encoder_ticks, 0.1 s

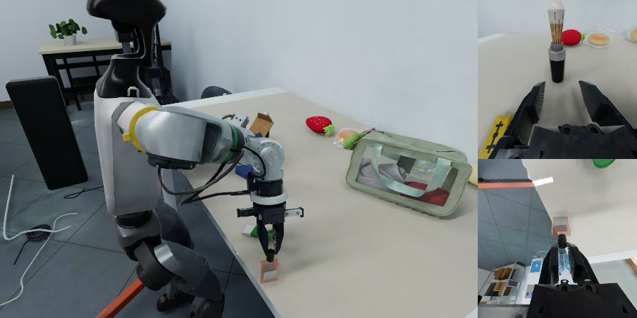R joints -50 -114 62 -38 12 49 66, 154 -338 83, -8 -28 -96, 95 -30 1, 14. L joints -22 16 -19 4 -28 14 38, 400 157 38, 96 17 -23, 18 -98 0, 53. Camera -60 -638 483, 38 77 -50, 90 -45 0
1476,753,2757,1615,2183,2602,2802,14,1792,2227,1833,2097,1727,2209,2483,53

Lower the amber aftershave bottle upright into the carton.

1427,696,2698,1609,2186,2541,2905,0,1792,2227,1833,2097,1727,2209,2483,52
